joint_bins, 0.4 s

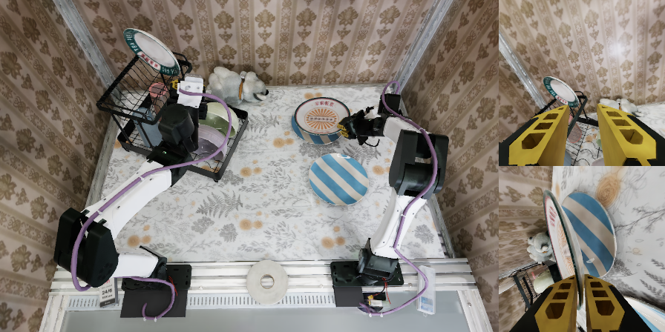R joints -12 117 77 -19 -42 45, 484 -297 78, 51 56 -65, -48 -43 -76, 6. L joints -28 77 57 25 -32 18, 423 182 368, 100 7 6, 8 -96 -27, 35. Camera -162 8 948, 50 2 -87, -1 -100 -3

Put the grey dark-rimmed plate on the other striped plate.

128 127 126 130 129 129 0 142 159 157 131 117 75 87
